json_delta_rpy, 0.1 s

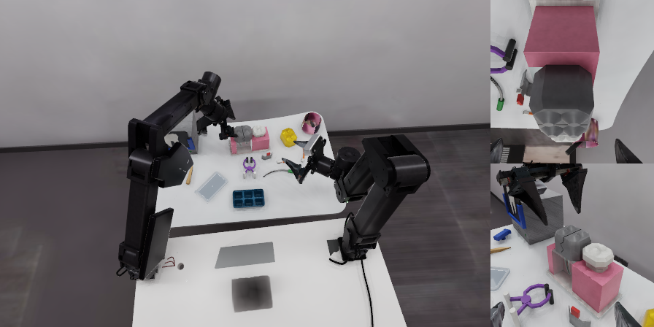R 310 -168 164, 62 77 -15, 78 -63 1, 75. L 441 10 148, 4 -50 -86, 100 7 1, 74. Camera -115 12 931, 46 -3 -89, -10 -100 -2

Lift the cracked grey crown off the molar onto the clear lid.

{"right": {"grip": 0.86}, "left": {"position": {"x": 0.8, "y": -5.2, "z": -6.7}, "rotation": {"roll": -0.1, "pitch": -0.2, "yaw": 0.0}}}
